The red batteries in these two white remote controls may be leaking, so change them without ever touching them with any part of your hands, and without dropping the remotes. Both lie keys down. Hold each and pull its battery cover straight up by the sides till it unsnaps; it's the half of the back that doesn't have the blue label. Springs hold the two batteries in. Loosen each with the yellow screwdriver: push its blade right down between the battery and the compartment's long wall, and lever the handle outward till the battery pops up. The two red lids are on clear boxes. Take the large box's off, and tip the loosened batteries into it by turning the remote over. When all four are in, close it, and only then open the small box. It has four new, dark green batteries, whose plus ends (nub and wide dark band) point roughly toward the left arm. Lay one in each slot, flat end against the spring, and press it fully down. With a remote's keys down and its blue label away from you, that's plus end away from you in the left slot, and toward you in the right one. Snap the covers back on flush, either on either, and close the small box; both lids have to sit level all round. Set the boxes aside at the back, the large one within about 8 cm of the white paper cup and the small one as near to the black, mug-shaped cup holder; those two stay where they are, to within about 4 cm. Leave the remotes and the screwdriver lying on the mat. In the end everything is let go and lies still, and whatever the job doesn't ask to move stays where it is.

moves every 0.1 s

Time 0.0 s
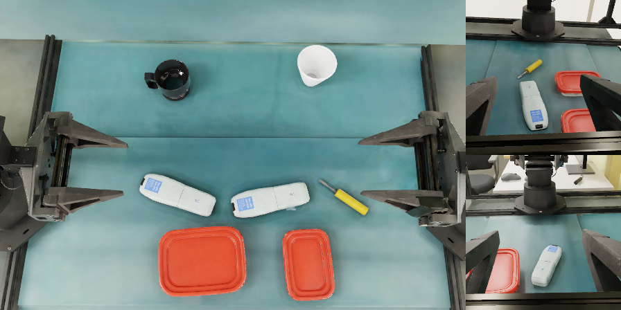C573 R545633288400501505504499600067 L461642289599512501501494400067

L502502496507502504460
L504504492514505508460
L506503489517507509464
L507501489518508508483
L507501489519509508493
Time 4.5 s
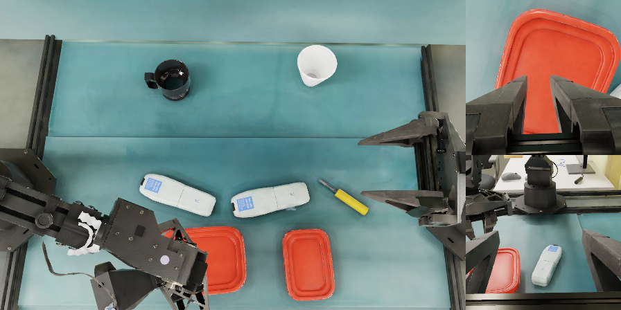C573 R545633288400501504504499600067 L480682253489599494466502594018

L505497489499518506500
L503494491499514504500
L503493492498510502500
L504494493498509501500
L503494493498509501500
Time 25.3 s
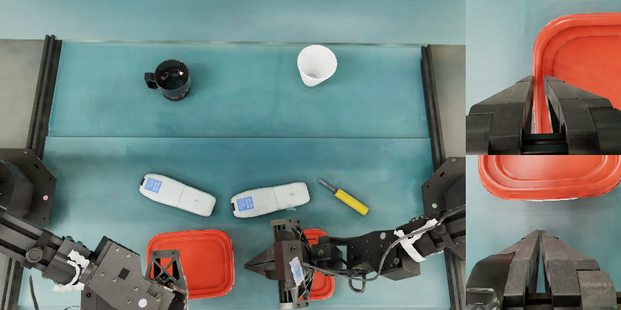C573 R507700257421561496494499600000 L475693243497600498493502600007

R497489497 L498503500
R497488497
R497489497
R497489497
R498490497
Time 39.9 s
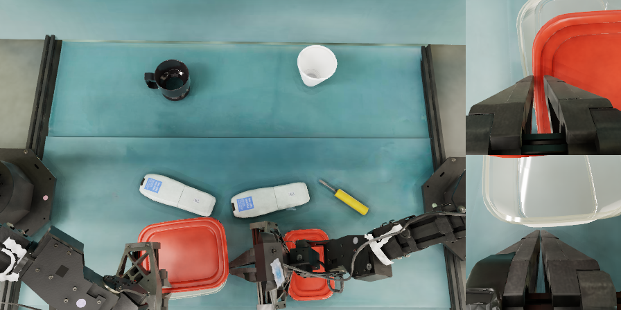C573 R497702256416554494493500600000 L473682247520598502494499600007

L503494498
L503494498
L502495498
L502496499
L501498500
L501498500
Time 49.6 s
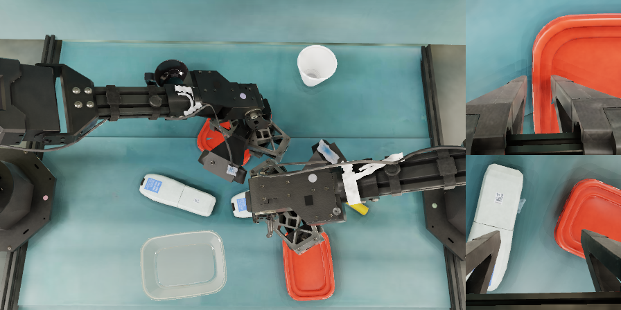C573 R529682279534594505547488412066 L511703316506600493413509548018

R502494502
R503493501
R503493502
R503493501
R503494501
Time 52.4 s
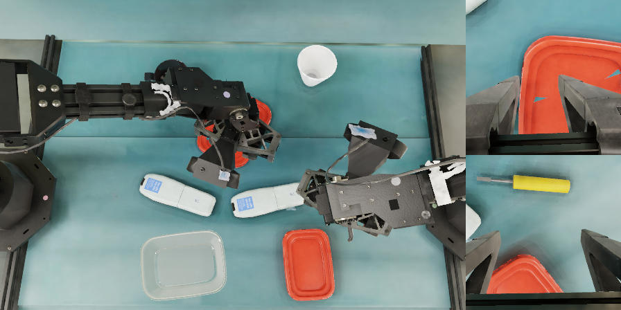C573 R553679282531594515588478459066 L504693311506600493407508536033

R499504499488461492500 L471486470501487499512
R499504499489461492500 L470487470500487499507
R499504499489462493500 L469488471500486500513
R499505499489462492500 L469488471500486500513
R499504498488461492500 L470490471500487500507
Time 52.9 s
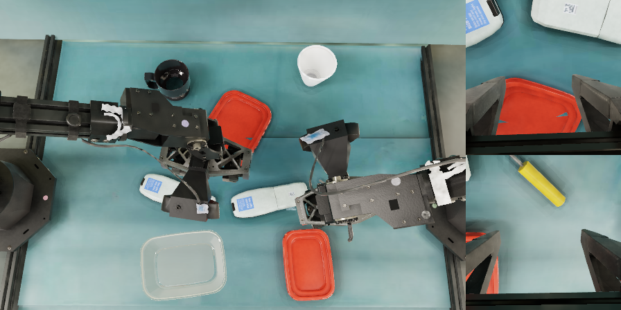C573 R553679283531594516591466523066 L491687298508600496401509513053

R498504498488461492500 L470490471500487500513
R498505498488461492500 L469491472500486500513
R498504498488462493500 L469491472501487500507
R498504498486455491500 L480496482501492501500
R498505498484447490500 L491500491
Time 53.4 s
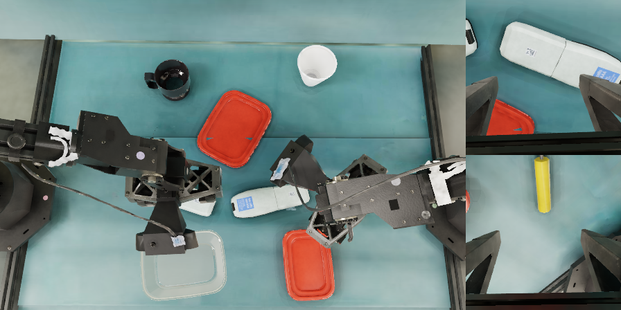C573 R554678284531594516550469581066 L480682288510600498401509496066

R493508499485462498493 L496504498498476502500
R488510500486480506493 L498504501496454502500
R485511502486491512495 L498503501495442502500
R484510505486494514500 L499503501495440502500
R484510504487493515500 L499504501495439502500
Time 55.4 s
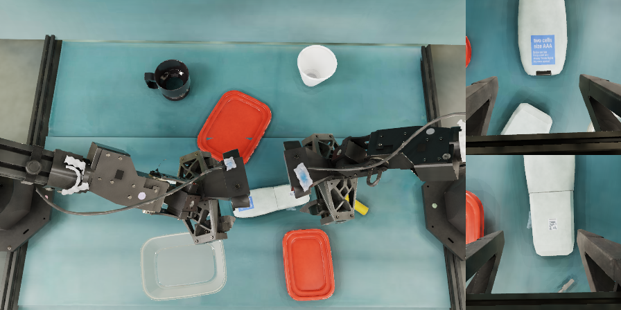C573 R532689290459591491483502599059 L500689286549586513521503402066

R495508502501499503500 L507513499500501497500
R495509502501499502500 L507513500500501498500
R495509502501499502500 L506513500500501498500
R497509502 L502511500
R498508502 L500509499
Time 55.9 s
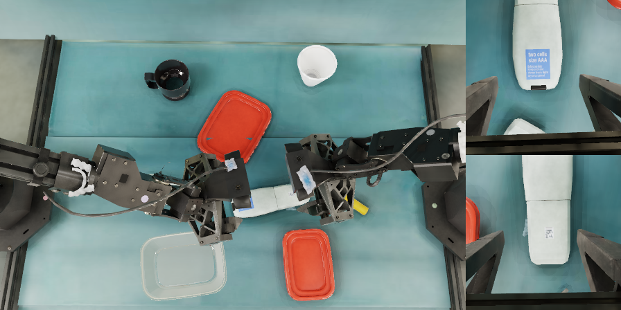C573 R530689290455589491480499598059 L502690286553584512521501402066

R499508502 L499510500
R499508502 L498510499
R499508502 L498510500
R499506501 L498507499
R499503500 L499504500
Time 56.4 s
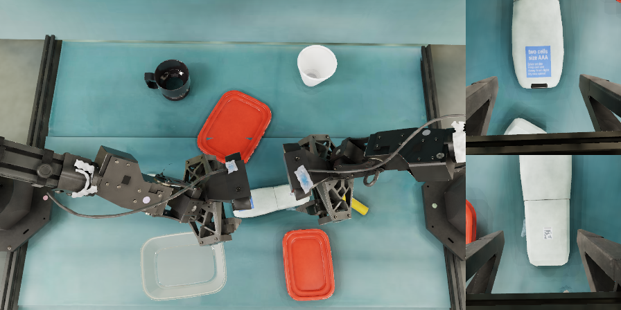C573 R530691291456589491481500598059 L502692286553584512520501402066

L500502501
hold
hold
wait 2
R499510503 L506507501
R498520506500499499500 L512511502
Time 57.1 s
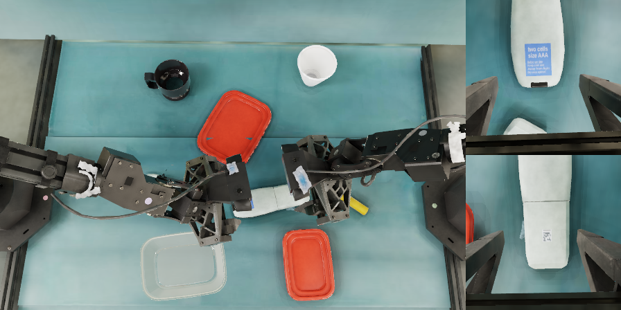C573 R529693291456589491480500598059 L502694286551585512519502402066

R500518505 L512508503
R502515503 L516506504499499499500
R502513501 L517506503
R503513500 L517506503
R503510500 L513505503
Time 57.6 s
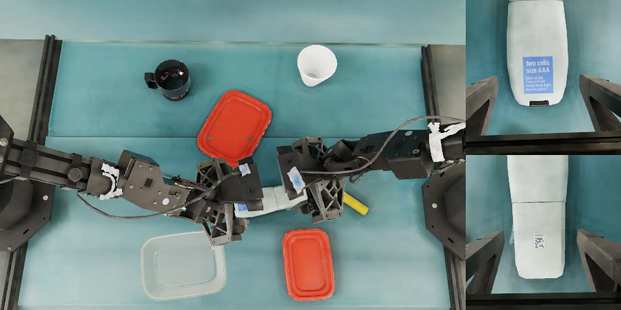C573 R529699292456590491480500598059 L506700287550586511520501402066

R503508500 L511504502
R503507500 L510503502
R503507500 L509502502
R503506500 L508500502
R503506499 L506500503
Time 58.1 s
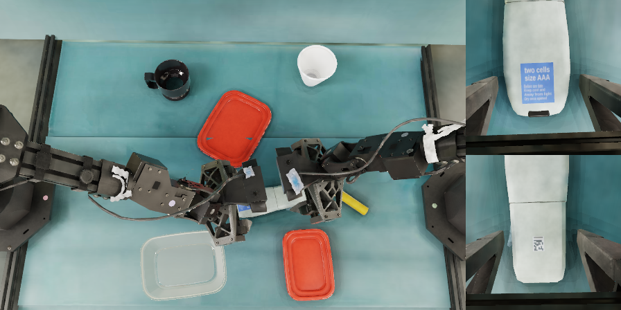C573 R529701292456589491480500598059 L508704287550586511520502402066

R504505500 L506497503
R504503500 L506496502
R504502500 L505495502
R503501500 L505495502
R503501500 L504495502
R503501500 L505494501
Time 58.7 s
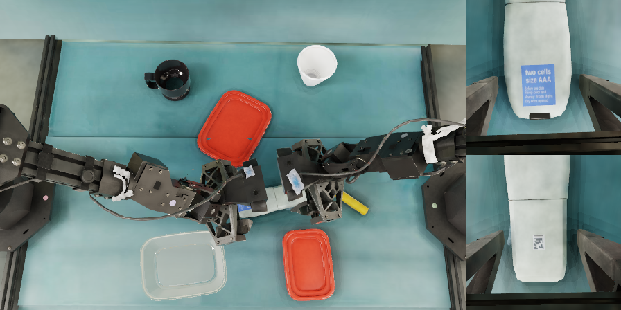C573 R529702292457590491480500598059 L508704287551585511520501402066

L504495501500499498460
L503496501500499499460
L502497500500499499460
L502497500500500499460
L501498500500500499460
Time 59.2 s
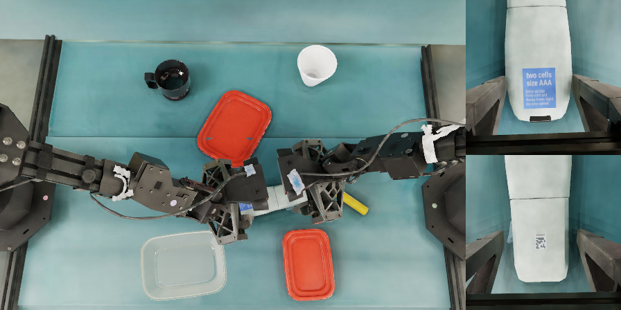C573 R530702292457590491480500598059 L509703287551585512521501402052

L501498500500500500460
L501498499
hold
hold
hold
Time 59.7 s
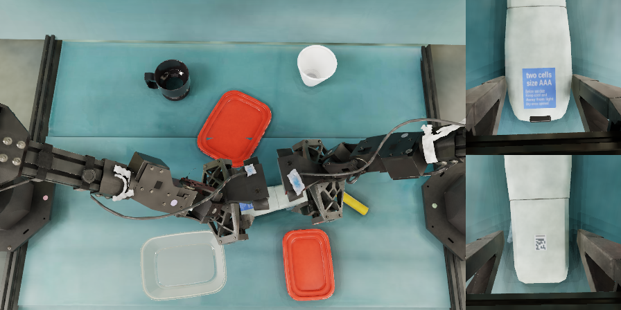C573 R530702292457590491480500598059 L509703287551585512521501402052

R500499500500500501460 L499501500
R500500500500500501460 L498501500
R499499501500501501460 L498502500
R499499500500500500460 L499502500
R499499499500500500460 L498502500
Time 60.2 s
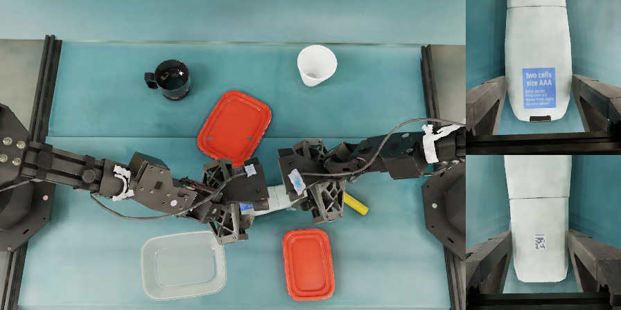C573 R530703292457590491480500598044 L509703287552585512521501402052

R499499499500500500460
L498502500
L498502500
L498502500
L498502500
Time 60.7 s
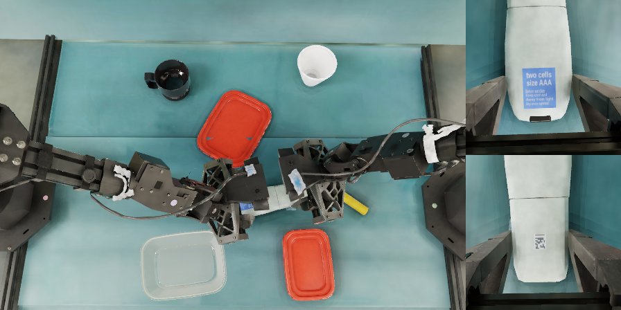C573 R530702292457590491480500598044 L509703287552585512521501402052

L498501499
L498502499
L498501500
L498501500
L498501500
hold
hold
L498501500
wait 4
R500497500
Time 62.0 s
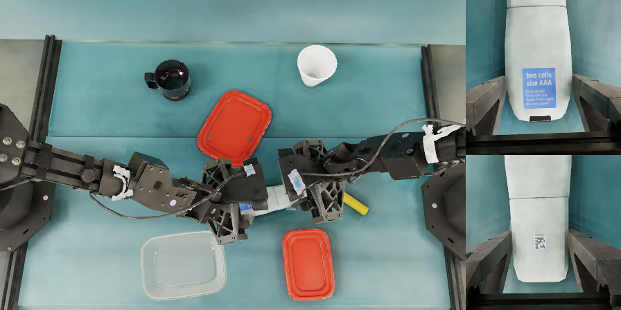C573 R530702292457590491480500598044 L509703287552585512521501402052

R500494500
R500491501
R499488501
R499478501
R499469501 L499502500
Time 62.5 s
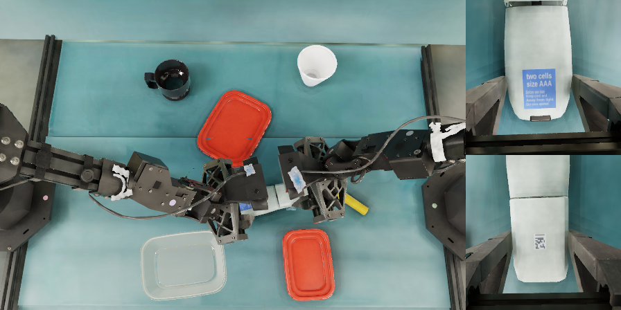C573 R530697292458590491481501598044 L509702287552584512521501402052

R500476500
R500489500 L500502500
R500498501
R498498501
R498498501 L501502500
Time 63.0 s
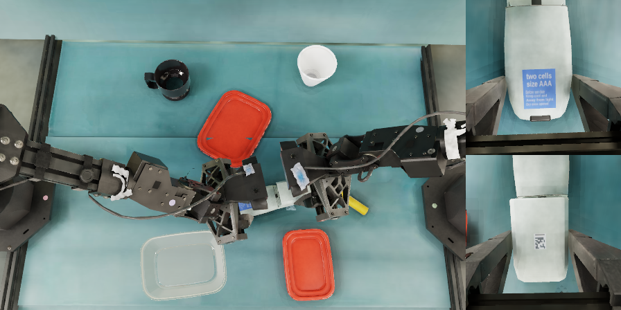C573 R530693292457590491480501598044 L509703287552585512521501402052

R498498501
hold
hold
hold
hold
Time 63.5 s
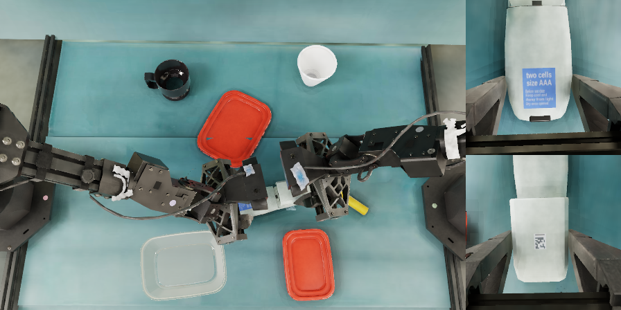C573 R530693292457590491480501598044 L508703287551585512521501402052

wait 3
L501498500
hold
R499502511501507501490
R499505522501514501490
R500507530501519501490 L501495500
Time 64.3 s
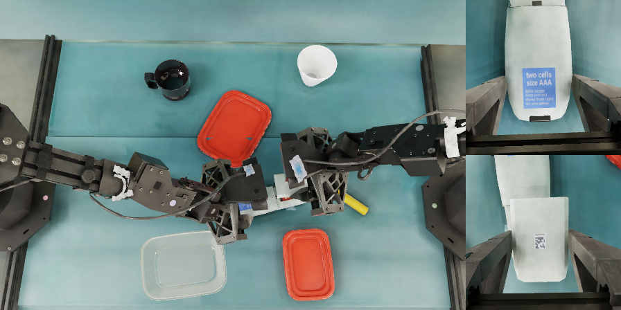C573 R528692296454589497491499600044 L508703287551585512521501402052

R502510532500520500490 L501490499
R504516531500519499490 L505492502500506500490
R504518531500519499490 L510492504499512500490
R505525526499515497490 L514492507499514499490
R505531521498512495490 L515494507497513499490
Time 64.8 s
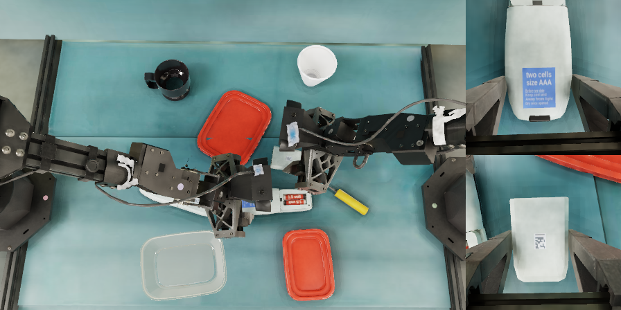C573 R528697309454588509519500598044 L511703289550586504502503400052

R505529513498507495490 L514496507497513500490
R503523506499503497490 L515496506497512500490
R502516502 L515496505497513500490
R502513500 L514497505498514501490
R504510500 L510498503498507500490
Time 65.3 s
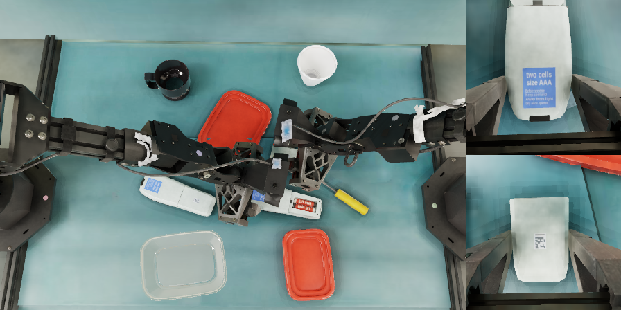C573 R528703312456589511523500597044 L516703291548587492478502402052

R505509499 L506501502
R504507499 L503502500
R504507499 L502502499
R504507499 L501502499499500500515
R504506499 L500502500499500500515
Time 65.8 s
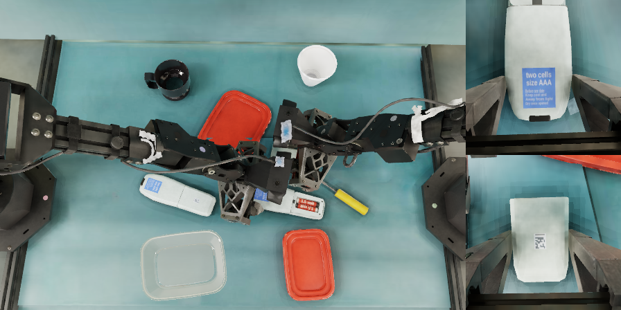C573 R528704312457589510523500597044 L517704291549587490478501403058

R505506499 L500501500500500500513
R504504499
R503503500
R503502499
R503503499
R502502500
R502502500
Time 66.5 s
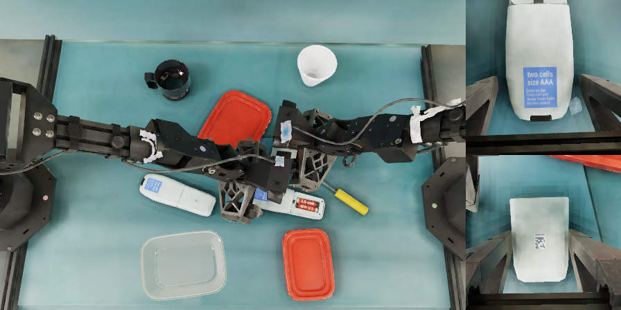C573 R528705312457590510523500597044 L517704292548587490478501403066

hold
hold
R501502500 L496489501
R501501499 L492480502
R501501500 L486469502505501496500
R502502500 L481462503510502491500
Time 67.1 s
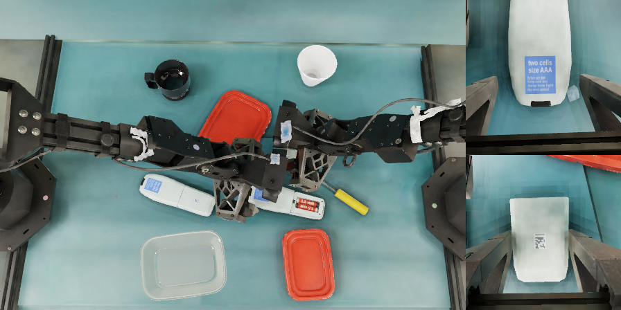C573 R528705312457590510523500597044 L514699293549587493478504403066

L473464504514504487500
R502501500 L467470501517506485500
L462481501515508486500
L460487501512511487500
L462493502509509489500
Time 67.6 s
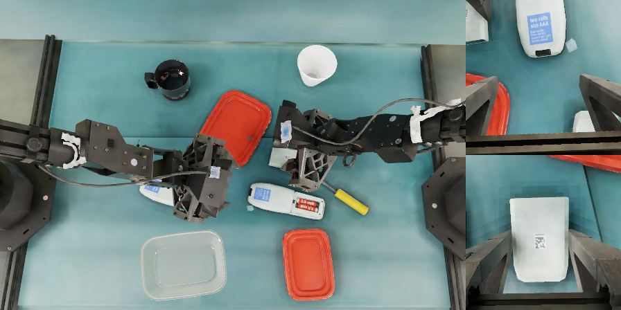C573 R528705312457590510523500597044 L499691294565576504473528408066

L460495503505508490500
L458497505501507490500
L456497505500509490500
L468499503501508494500
L468500502497507495500
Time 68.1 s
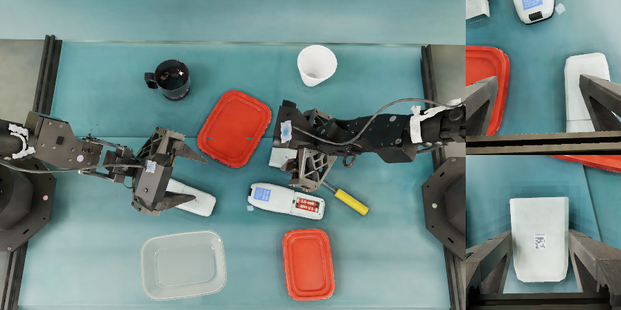C573 R528705312457590510523500597044 L484689296576565497468533411066

L462502501493505495500
L456501504491505495500
R502501500 L467503502493504497500
L470504500491502499500
L469505498489501501500
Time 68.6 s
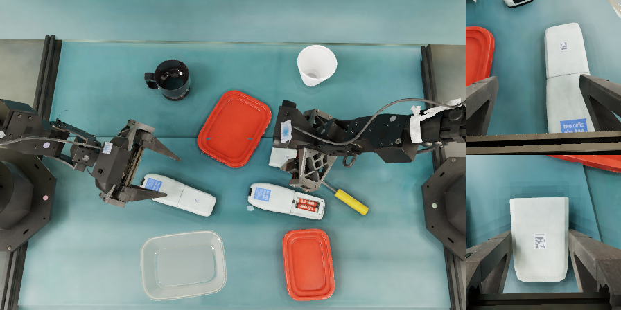C573 R528705312457590510523500597044 L471688298579559485465524409066

R502501500 L469504500489500501500
L473504501491500501500
L481505499494501501500
L484506498493500502500
L485508497492500503500
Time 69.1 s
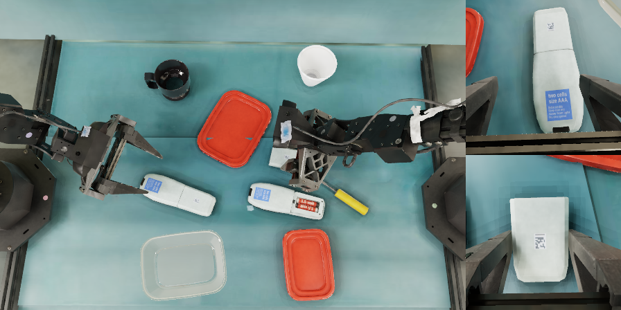C573 R528705312457590510523500597044 L463688299579557479465513407066

L486508498492499503500
L486509497492499504500
L486510497492499504500
L486510497492499504500
L487510497492499504500
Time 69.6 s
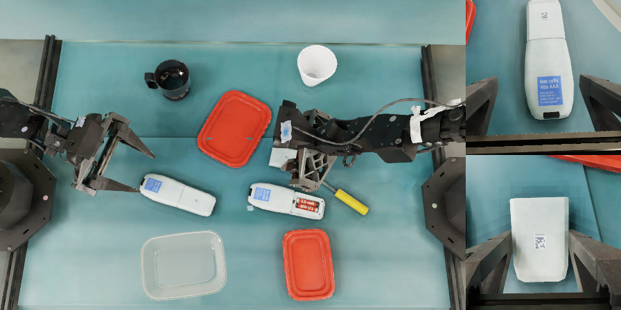C573 R528705312457590510523500597044 L459690300578557474465504406066

L490508497494499503500
L493507497496499502500
L494506496497500502500
R502501500 L495506496498499502500
L495506496498499502500
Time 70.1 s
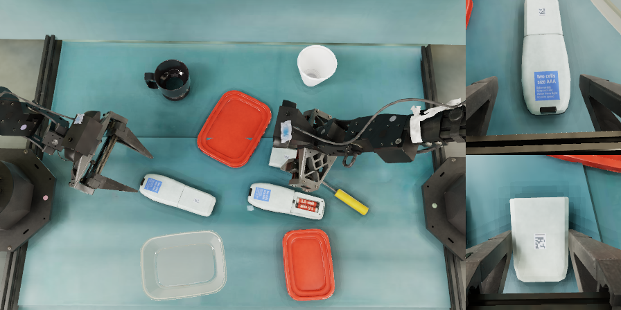C573 R528705312457590510523500597044 L458690300577557473466502406066

L495506496498499502500
R502501500 L496505497
R502501500 L498503498
hold
hold
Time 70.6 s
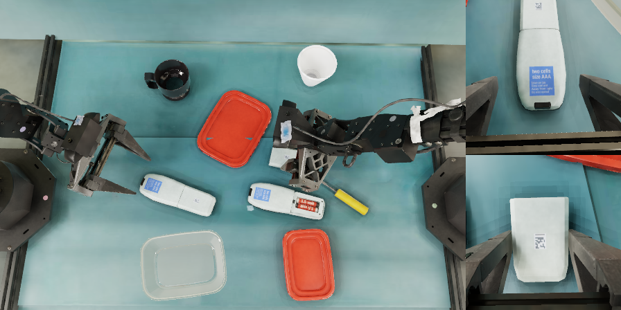C573 R528705312457590510523500597044 L457691299577558473467500406066

hold
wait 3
R501501499500500500515
R501501499500500500515
R502501500500500499513
hold
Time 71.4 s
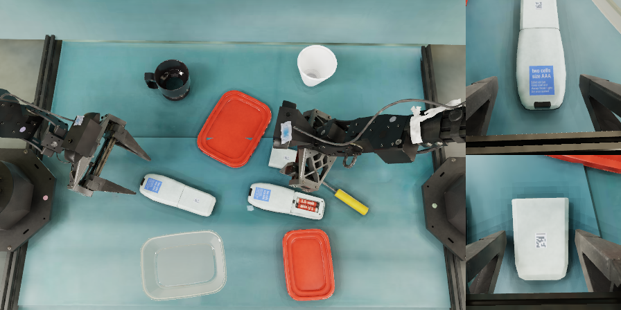C573 R528705312457589511523499597056 L457691299577558473467500406066

R502502500
hold
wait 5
R501484500
R501469500
R500466501
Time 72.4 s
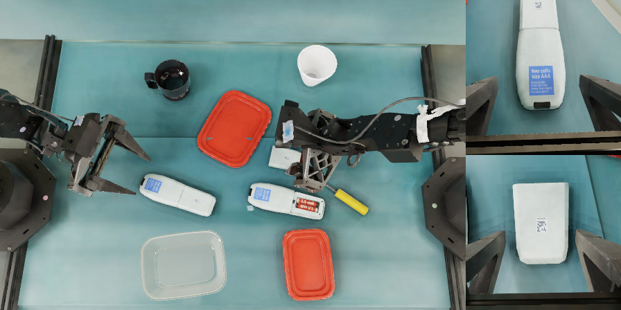C573 R531702311461592509523500597057 L457691299577558473467500406066

R493466503501500504500
R479470497500500503500
R466472490498500501500
R458472485498499500500
R455479480498498498500
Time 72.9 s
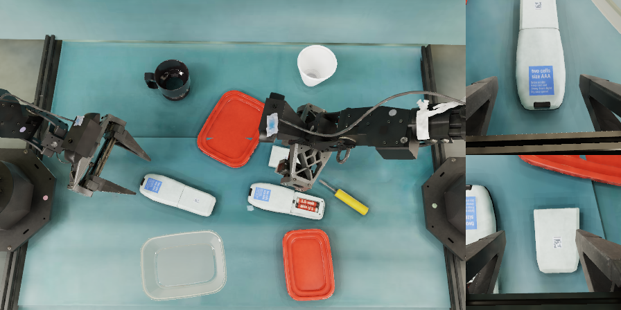C573 R523694308464593507525503597057 L457691299577558473467500406066

R455484479499499498500
R456486480499500499500
R456486480500500499500
R455485481500501499500
R457485480
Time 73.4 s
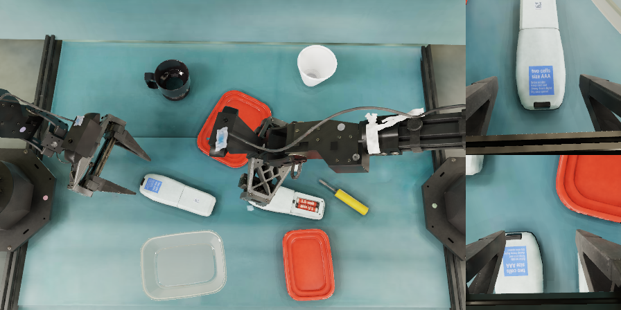C573 R508693301471596506527503596057 L457691299577558473467500406066

R456484480501502501500
R455482479501503501500
R457483479502502501500
R459482480502502502500
R462482482502503503500
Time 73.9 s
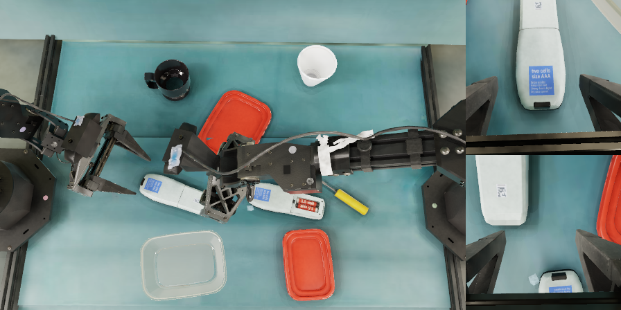C573 R493692294476597508532500595057 L457691299577558473467500406066

R466482484502503503500
R471481486501502504500
R475481487501501504500
R481481491501501505500
R487485493501500505500
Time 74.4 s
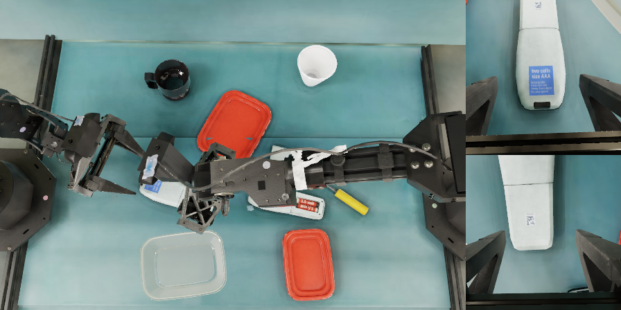C573 R485692290477597511536498593057 L457691299577558473467500406066

R490488495501499504500
R490490495500499505500
R490491495500499505500
R491491495500499505500
R493493495500500504500
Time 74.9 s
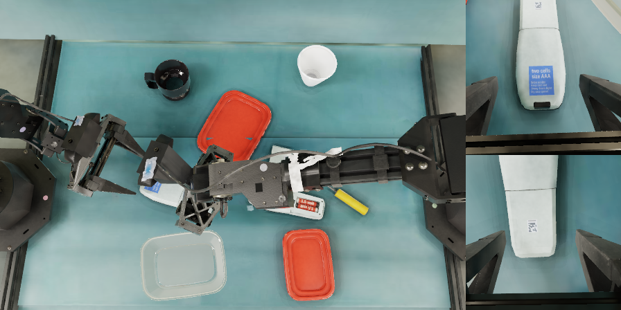C573 R484694290476596511536498593057 L457691299577558473467500406066

R494491495500499504500
R495490496500499503500
R495488496500499503500
R495488496500499503500
R494486496500499503500
R495487495500499503500
R494487496500500503500
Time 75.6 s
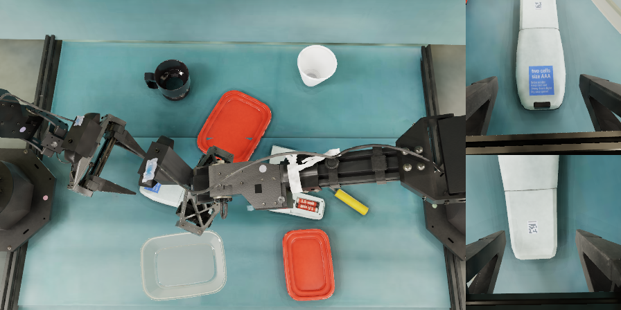C573 R484695290476596511536499593057 L457691299577558473467500406066

R494487497500500504500
R495488497500500503500
R496488499
R497491500
R499495501
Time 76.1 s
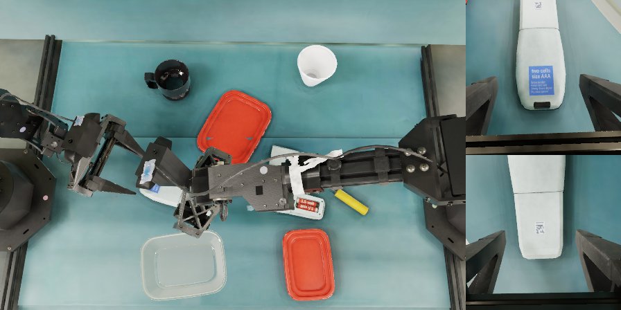C573 R483693289474596511536499593057 L457691299577558473467500406066

R499498501
hold
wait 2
R500509500501498500500 L504508498
R500517499 L510515495
R501522499 L513518493
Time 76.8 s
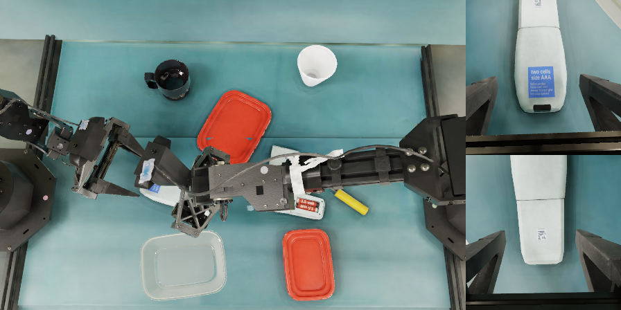C573 R481692289471595511535500594057 L459695298577558473466500406066

R505526499 L513516493
R506527499500499497500 L512512496
R507527498500499496500 L509510498
R508527499500499495500 L506509500
R508526499500499495500 L505508500
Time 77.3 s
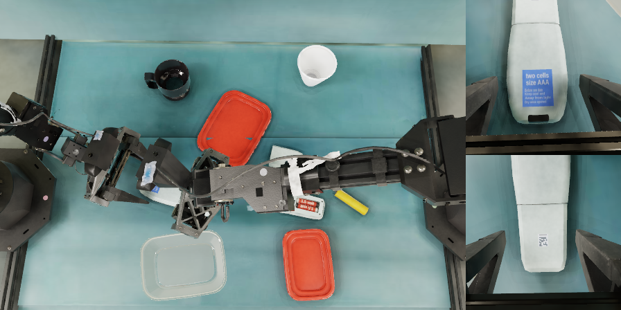C573 R481695289469595511534500594057 L462701296576559473467500406066

R507524499500499496500 L505506500
R507523499500500496500 L504505499
R508524499500500496500 L503505499
R508523499500499495500 L502502500
R508521499500499495500 L502500499
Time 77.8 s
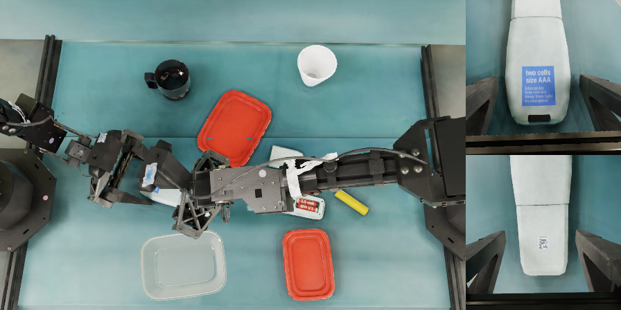C573 R481697289469595511534500594057 L462703296576559473467499406066

R508519499500500496500 L502499500
R507518499500500496500
R507518499500499496500 L502498500
R508518499500499496500 L501498500
R507514499500500496500 L501498500500500500460
